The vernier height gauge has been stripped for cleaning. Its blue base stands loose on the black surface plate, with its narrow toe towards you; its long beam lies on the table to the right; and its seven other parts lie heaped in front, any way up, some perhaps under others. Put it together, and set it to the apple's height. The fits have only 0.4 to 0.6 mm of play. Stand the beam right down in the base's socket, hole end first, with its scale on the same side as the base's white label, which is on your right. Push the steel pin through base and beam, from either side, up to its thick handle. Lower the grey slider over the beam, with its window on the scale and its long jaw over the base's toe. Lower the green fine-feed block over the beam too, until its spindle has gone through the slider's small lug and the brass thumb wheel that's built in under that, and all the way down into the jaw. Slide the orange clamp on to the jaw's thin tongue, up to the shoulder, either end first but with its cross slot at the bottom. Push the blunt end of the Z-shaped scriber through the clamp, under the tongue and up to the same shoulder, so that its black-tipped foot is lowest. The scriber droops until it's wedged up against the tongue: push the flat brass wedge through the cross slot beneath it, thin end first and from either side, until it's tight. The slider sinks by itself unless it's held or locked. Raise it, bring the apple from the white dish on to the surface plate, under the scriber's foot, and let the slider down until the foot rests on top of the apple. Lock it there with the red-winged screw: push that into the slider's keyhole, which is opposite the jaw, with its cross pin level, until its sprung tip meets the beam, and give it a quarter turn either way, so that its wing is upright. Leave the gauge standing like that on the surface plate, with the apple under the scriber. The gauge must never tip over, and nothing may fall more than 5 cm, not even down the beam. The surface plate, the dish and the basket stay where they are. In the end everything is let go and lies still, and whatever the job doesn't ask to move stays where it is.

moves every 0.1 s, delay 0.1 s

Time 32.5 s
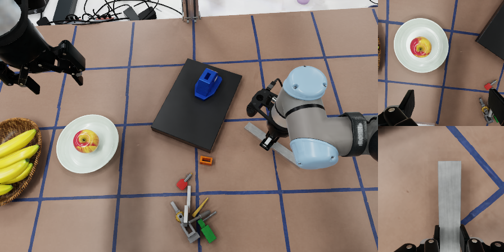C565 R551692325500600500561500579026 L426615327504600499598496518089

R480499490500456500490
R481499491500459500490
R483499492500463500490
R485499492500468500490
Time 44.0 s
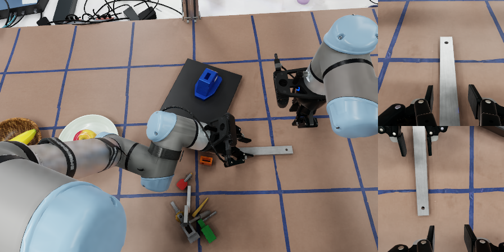C565 R563666334500600502498498600040 L536692320579561503504500400045

L518514502
L519514502
L516511501
L512508501
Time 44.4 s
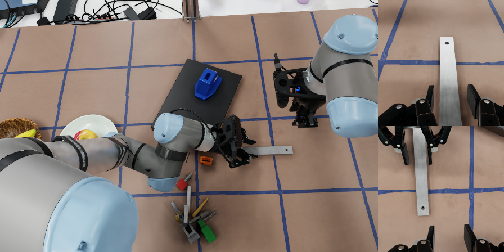C565 R563666334500600502498498600040 L540696321579561503504500400044

L509506501
L507504501
L505503501
L505502501
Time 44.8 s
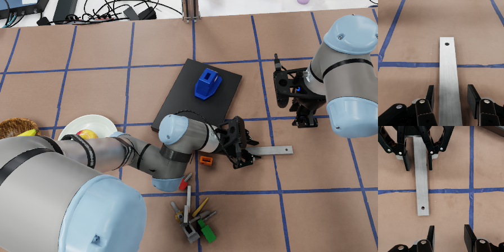C565 R563666334500600502498498600040 L543698321579561503504500400044

L504502501
L504502502
L503501502
L502500502500500500460
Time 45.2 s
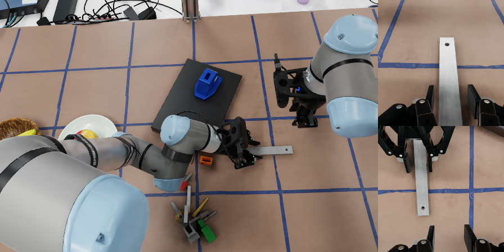C565 R563666334500600502498498600040 L544698321579561503504500400044

L501500501500500500460
L500499501500500500460
hold
L500500500500500500466
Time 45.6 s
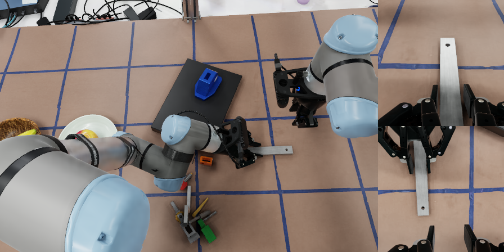C565 R563666334500600502498498600040 L544698321579561503504500400030

L500500500500500500474
L500500500500500500474
L500500500500500500474
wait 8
L500493500
L500487500
L500482500
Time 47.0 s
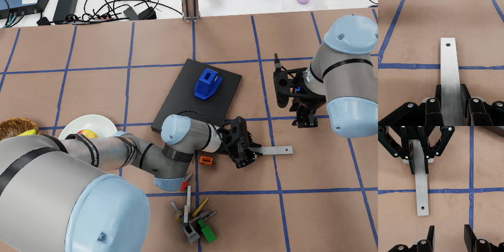C565 R563666334500600502498498600040 L544698321579561503504499400026

L500477500
L500475500
L500474500
L500478500
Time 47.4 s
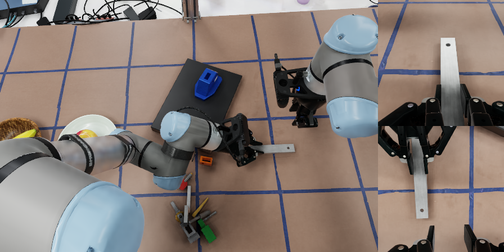C565 R563666334500600502498498600040 L544693321579561503504499400026

L500484500
L500490500
L500494500
L500497500
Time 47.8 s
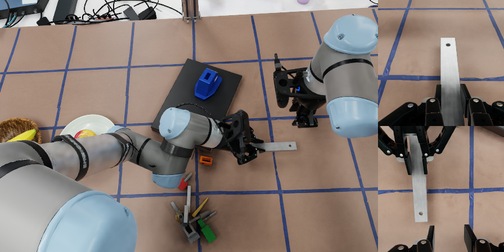C565 R563666334500600502498498600040 L544689321579561503504499400026

hold
hold
hold
hold
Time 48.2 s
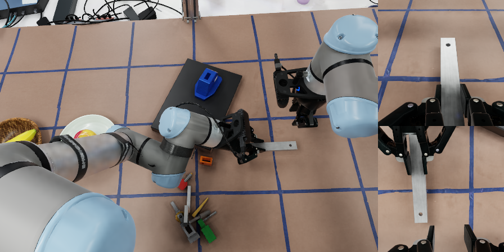C565 R563666334500600502498498600040 L544689321579561503504500400026

hold
L499499502499499500490
L496495509495496501490
L491489520489491503490
L485481533483484505490
L477472544476478506490
L470463552470472508490
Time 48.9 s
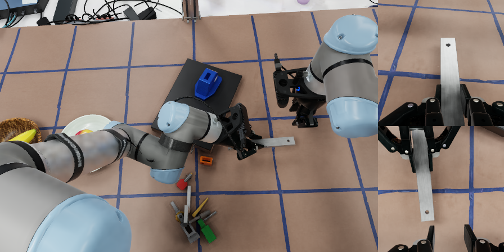C565 R563666334500600502498498600040 L542687325578563503510492401026

L462454557465467509490
L455446557461463510490
L448439554459461510490
L443434548458459511490
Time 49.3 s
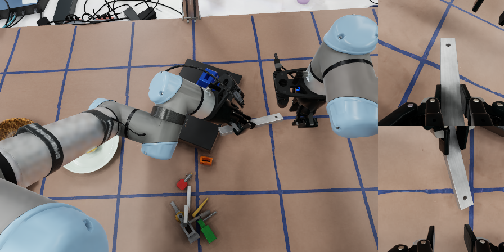C565 R563666334500600502498498600040 L534677338572569504536467413026

L441431540459459511490
L441430531461460510490
L443433522465463510490
L448439514469467509490
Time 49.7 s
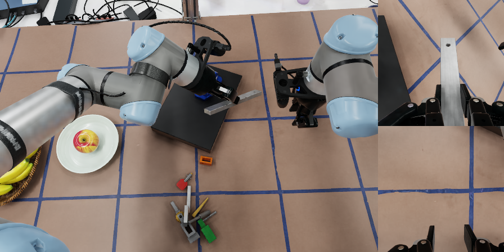C565 R563666334500600502498498600040 L520661348565576502564446446026

L456448508475473507490
L467461504482480505490
L479474502488487503490
L488484501493492502490
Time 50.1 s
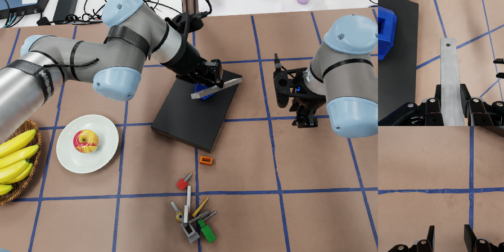C565 R563666334500600502498498600040 L509648350560580499578441477026

L494491501497496501490
L497495501
L498497501
L499498501
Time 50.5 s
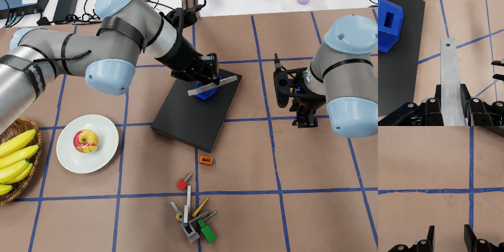C565 R563666334500600502498498600040 L507646350559581498579442481026

L499499501
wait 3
L500500502498499500490
L500500507495495501490
L500500515489490501490
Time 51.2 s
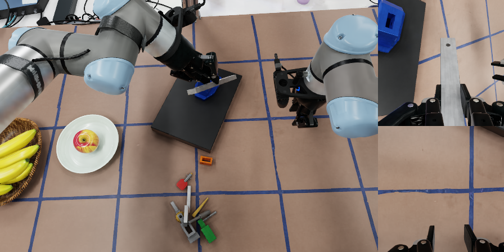C565 R563666334500600502498498600040 L507645351559581499579442482026

L500501523482484502490
L499501531475478503490
L499501537469472505490
L498501542464467506490
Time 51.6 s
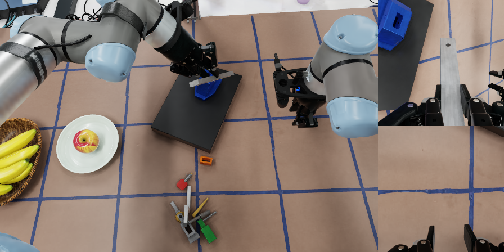C565 R563666334500600502498498600040 L507645355558581495581442499026

L497502544460463508490
L496503544458461509490
L494503542457460510490
L494504538457460511490
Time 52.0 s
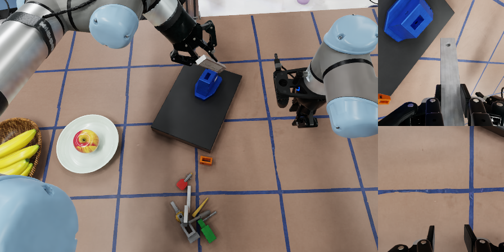C565 R563666334500600502498498600040 L506645367556581485577455545026

L493505534459462511490
L493505529462465511490
L493506523467469511490
L494506518472475509490
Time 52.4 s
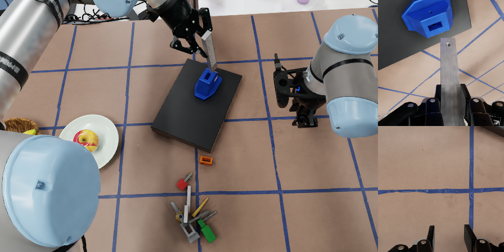C565 R563666334500600502498498600040 L504645375556580477562478575026

L496505512479481507490
L498504507487488505490
L499503504492493503490
L500503502496497502490
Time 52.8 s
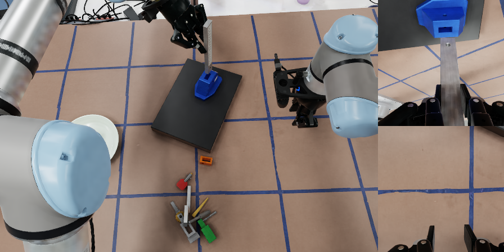C565 R563666334500600502498498600040 L503646378555578472549497587026

L500503501
L500503500
L500503500
L501502499
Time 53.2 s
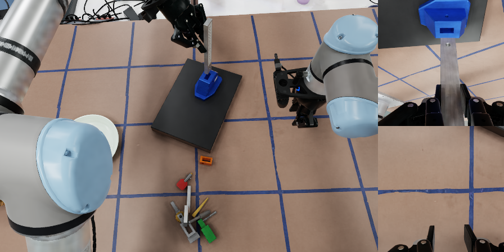C565 R563666334500600502498498600040 L502646379555578471547500588026

hold
hold
hold
hold
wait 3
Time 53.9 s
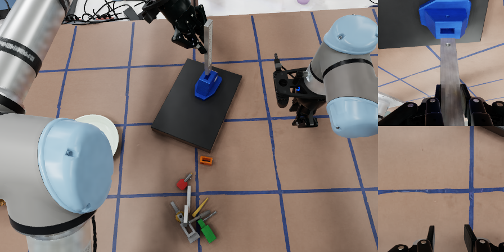C565 R563666334500600502498498600040 L503647378554578470547501588026

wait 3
L499501500
L500504501
L500507501
L500509501500499500490
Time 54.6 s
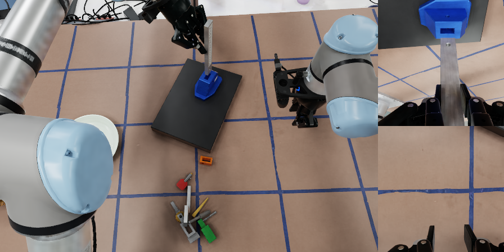C565 R563666334500600502498498600040 L503647378555578470547500588026

L500509500
L499510500
L499508500501499501490
L499507500
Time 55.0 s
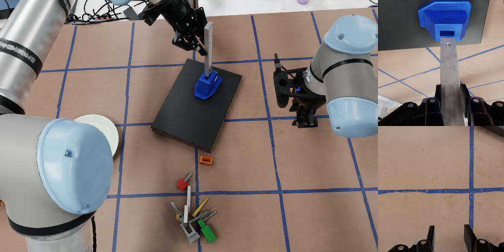C565 R563666334500600502498498600040 L503649378555578471547500588026

L499507500
L499506500
L500505500
L500504500
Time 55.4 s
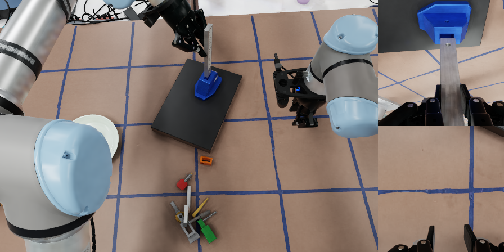C565 R563666334500600502498498600040 L503650378554579472546500589026

L500504500
L500504500
L500504500
L500503500
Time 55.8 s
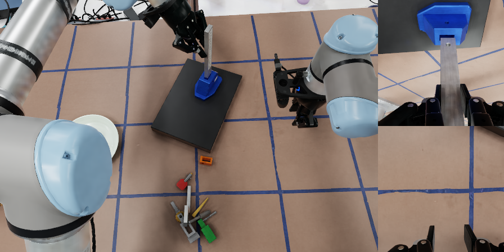C565 R563666334500600502498498600040 L503651378554579472546499589026

L500502500
L500503500
L500503500
L500504500
L500504500
L500504500
L500504500
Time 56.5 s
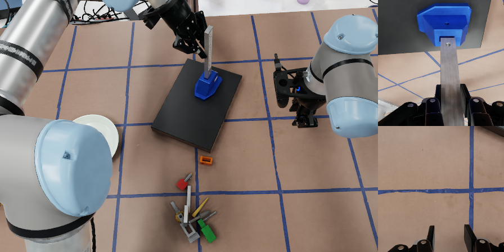C565 R563666334500600502498498600040 L503652378554579472546500589026

L500504500
L500504500
L500503500
L499503500
L499503500
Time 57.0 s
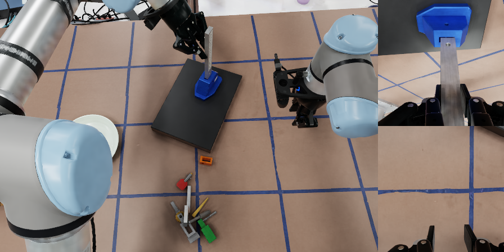C565 R563666334500600502498498600040 L503652379554579472546499589026

L499503499
L499503499
L499503499
L499503499
L499503500
L499503500
L499503500
L499503500
L499503500
L499503500
L499501500
L499500500
L499499500
L500498500
L500497500
L500496500
L500496500
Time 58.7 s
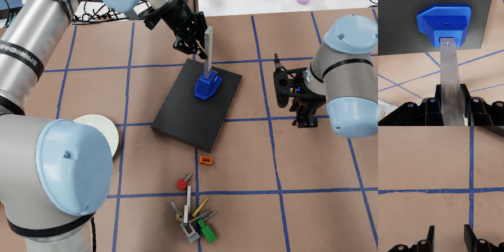C565 R563666334500600502498498600040 L503652378554579472546500589026

L500496500
L500497500
L500497500
L500497501
L500498501
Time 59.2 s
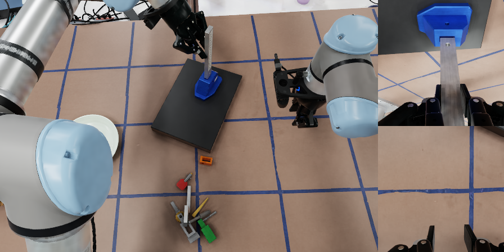C565 R563666334500600502498498600040 L503652378554579472546500589026

hold
hold
hold
hold
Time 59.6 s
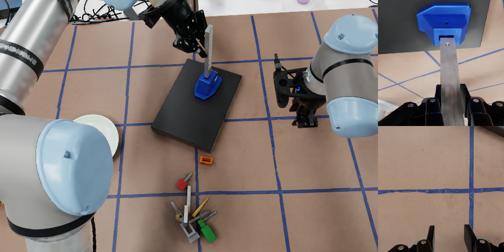C565 R563666334500600502498498600040 L503651379554579472546500589026

hold
hold
L500502499
hold
L499502499
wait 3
L499499500
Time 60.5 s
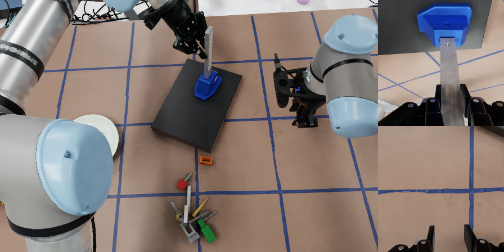C565 R563666334500600502498498600040 L503652378554579472546500589026

L500500500
L500500500
L500501500
L500502500
L500502500
L500502500
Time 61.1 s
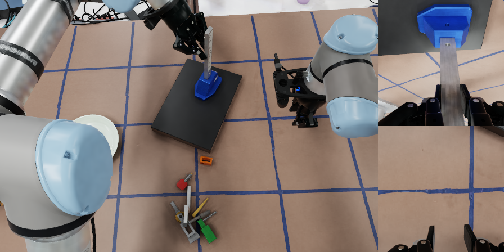C565 R563666334500600502498498600040 L503653378554579472546500589026

L500502500
hold
hold
hold
